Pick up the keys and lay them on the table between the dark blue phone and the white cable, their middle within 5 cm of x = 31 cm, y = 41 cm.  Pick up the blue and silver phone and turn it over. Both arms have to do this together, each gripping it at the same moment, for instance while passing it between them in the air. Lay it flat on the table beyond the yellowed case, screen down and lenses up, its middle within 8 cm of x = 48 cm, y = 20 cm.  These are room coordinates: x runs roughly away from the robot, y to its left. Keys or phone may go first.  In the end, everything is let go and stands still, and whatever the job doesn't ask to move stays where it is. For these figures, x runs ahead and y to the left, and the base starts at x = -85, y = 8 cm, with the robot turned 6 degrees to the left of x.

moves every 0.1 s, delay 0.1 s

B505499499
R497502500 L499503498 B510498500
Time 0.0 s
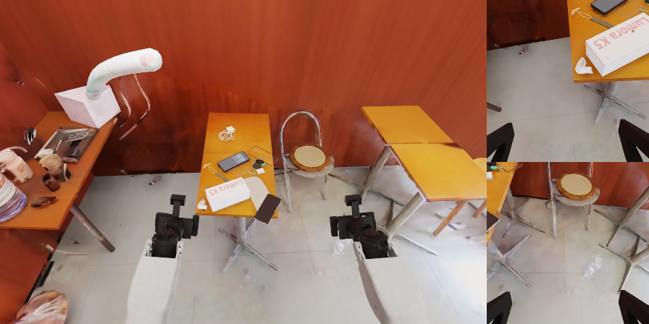C546 R588689363509563577599484502089e581658213 L445691364493562578599514497089e451659214 E500547

R497502500 L498503498 B515498500
R498502500 L499503499 B518497500
R498502500 B519496500
R497502500 B520496500
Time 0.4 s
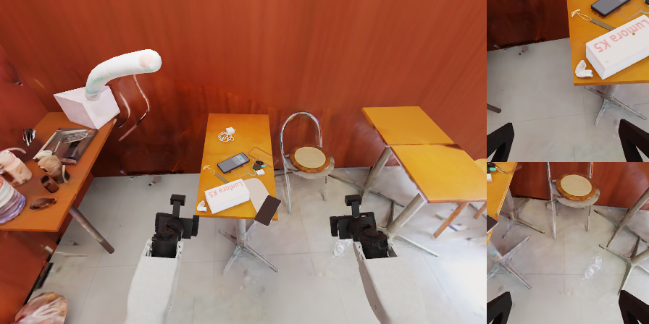C547 R587686363509563577599484502089e580656212 L444688364494562578599514497089e450656213 E500547

B520496499
B520496499
B520496500
B520496500
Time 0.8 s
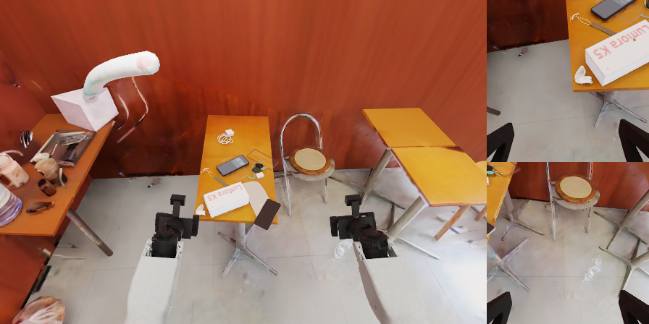C547 R587685359509563577599484502089e580654208 L444687360494562578599514497089e450654209 E500547

B520495500
B520495499
B520495499
B520496500
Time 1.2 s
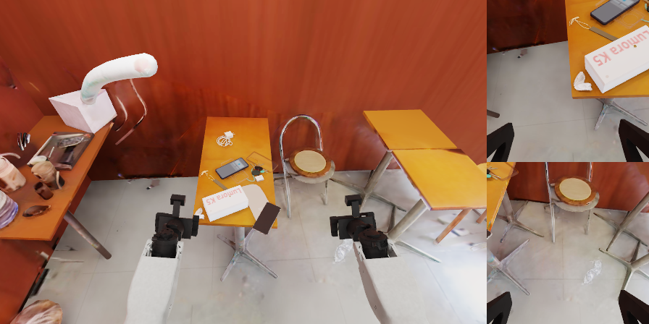C546 R588684364509563577599484502089e581653213 L445686365494562578599514497089e451653214 E500547

B520496500
B520496499
B520496499
B520496500
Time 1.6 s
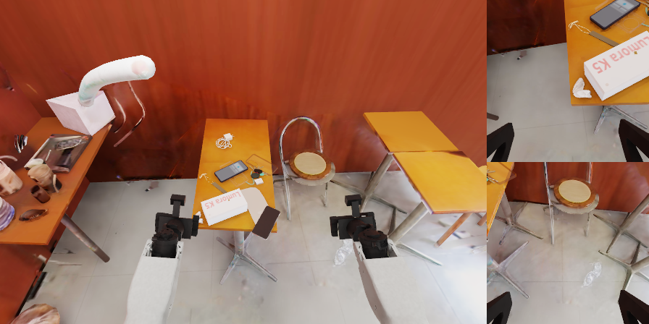C546 R590685362509563577599484502089e582655211 L447687363494562578599514497089e452655212 E500547

B520496500
B519496499
B519496499
B519496499
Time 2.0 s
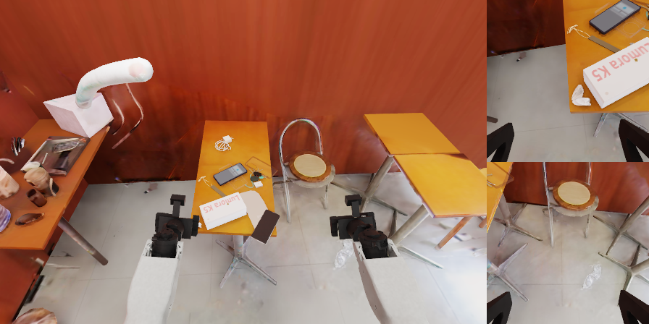C546 R589683361510563577599484501089e580652210 L446685364495562578599514496089e451652213 E500547

B520495500
B520495500
B520495499
B520496499
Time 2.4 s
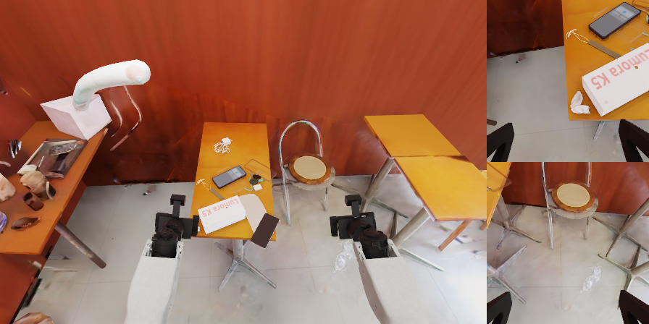C546 R586679360510563577599484501089e577648210 L442681362494562578599514497089e448648211 E500547

B520496500
B520496500
B520496499
B520496499
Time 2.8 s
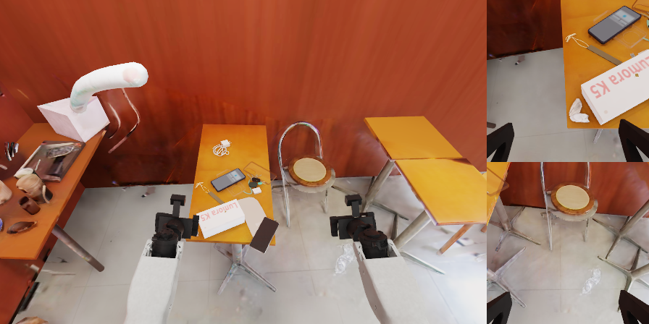C546 R589681363509563577599484501089e581650212 L445683364494562578599514497089e451651214 E500547

B520496500
B520496500
B520496499
B520495499
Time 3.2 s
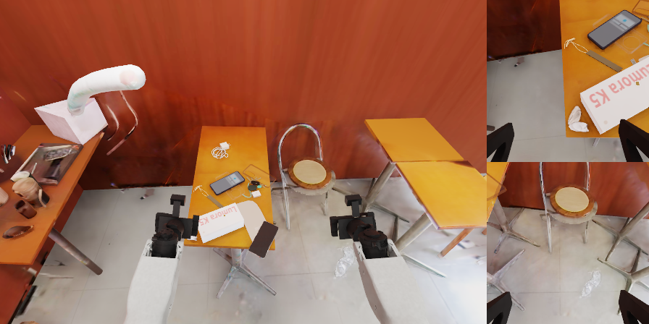C546 R588685360510563577599484500089e578654209 L445687363495562578599514496089e448654212 E500547

B520495499
B520495500
B520496500
B520496499
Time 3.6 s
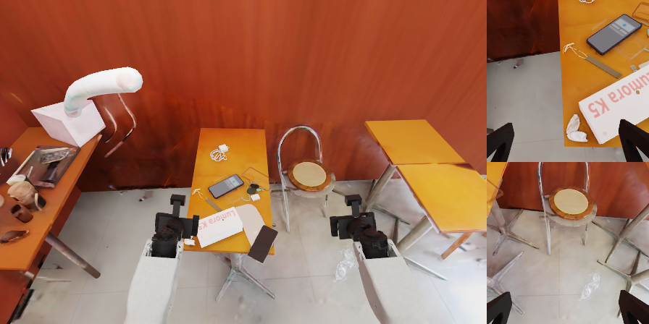C546 R588684362509563577599484502089e581653211 L444686363493562578599514498089e451653212 E500547

B520496500
B520496500
B520496499
B520496499
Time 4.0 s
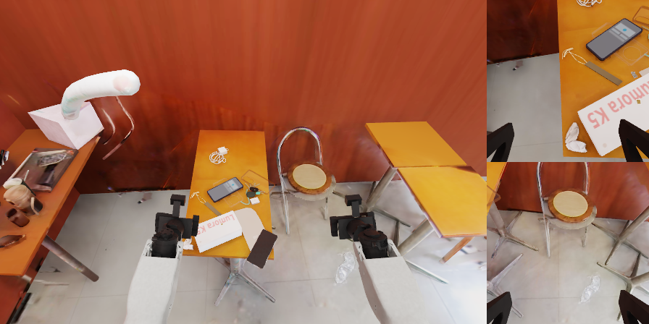C547 R586689360509563577599484502089e578658209 L443691361494562578599514497089e449658210 E500547

B519496499
B519496500
B519496500
B520496499
